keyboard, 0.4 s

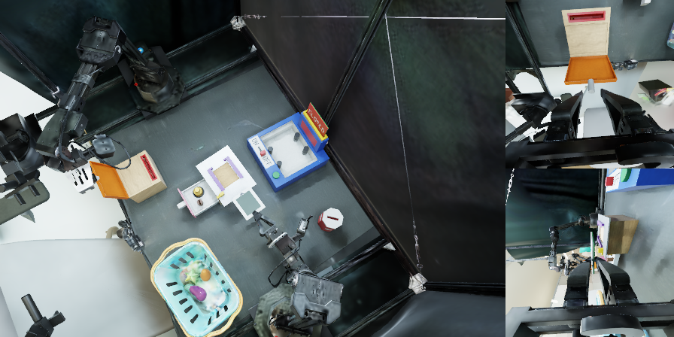R 12 1048 182, -58 4 82, 1 100 -4, 5. L -471 956 276, 0 100 1, 50 1 -86, 35. Camera 1193, 0 95 30, 100 0 0

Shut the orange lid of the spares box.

R> x5 L> d1 f11
